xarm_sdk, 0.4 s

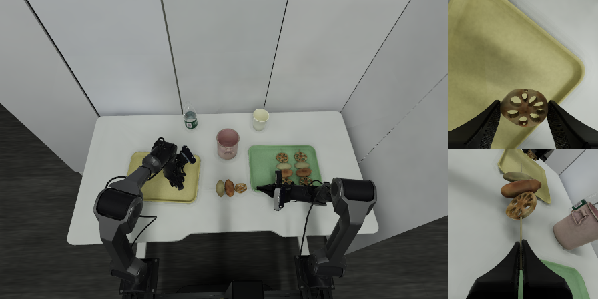R 293 -135 66, 31 86 -39, 80 -2 60, 1. L 332 201 80, 0 1 -100, -87 -50 -1, 54. Camera -96 30 1034, 50 -2 -86, -2 -100 2
right.set_servo_cartesian([293.1, -135.0, 66.0, 123.5, -44.3, 135.4])
right.set_gripper_position(9)
left.set_servo_cartesian([331.8, 201.5, 80.2, -179.6, 0.4, -60.0])
left.set_gripper_position(459)

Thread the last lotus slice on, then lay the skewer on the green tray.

right.set_gripper_position(0)
left.set_servo_cartesian([311.3, 173.1, 75.2, -178.2, 0.6, -81.2])
left.set_gripper_position(442)
